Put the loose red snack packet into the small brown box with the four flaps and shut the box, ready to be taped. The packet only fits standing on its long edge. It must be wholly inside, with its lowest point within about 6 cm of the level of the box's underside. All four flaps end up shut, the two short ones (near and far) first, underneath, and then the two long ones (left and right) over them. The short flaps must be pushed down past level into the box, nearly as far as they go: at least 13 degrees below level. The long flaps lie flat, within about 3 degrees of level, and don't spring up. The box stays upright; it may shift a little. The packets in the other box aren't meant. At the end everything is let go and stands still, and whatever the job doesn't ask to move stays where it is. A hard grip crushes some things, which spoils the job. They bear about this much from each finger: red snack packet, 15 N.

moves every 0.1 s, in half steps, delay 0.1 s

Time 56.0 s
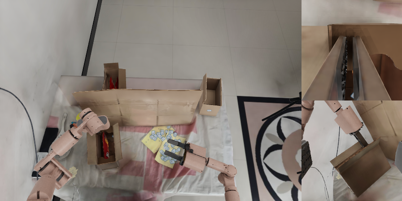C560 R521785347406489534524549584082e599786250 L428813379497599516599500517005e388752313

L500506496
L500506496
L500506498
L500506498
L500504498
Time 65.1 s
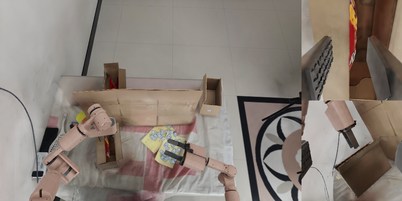C560 R521785347406489534524549584082e599786250 L439805364496600498598505518032e397748319

L579450488496502522500
L558476497499502512500
L538504503
L522518504
L522518502
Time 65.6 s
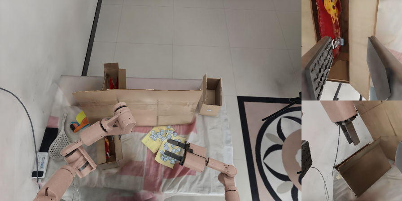C560 R521785347406489534524549584082e599786250 L455798363482598497597518516032e418741325

L524518502
L518516501
L506518500
L496524500
L492528499
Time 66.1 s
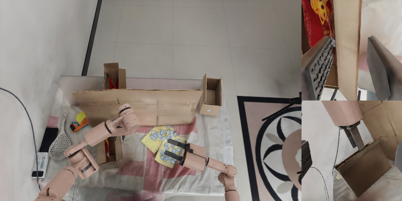C560 R521785347406489534524549584082e599786250 L459803363483598497597518517032e421742324

L492528497
L490530497
L490528497e499522486
L492528497e501522486
L496520498
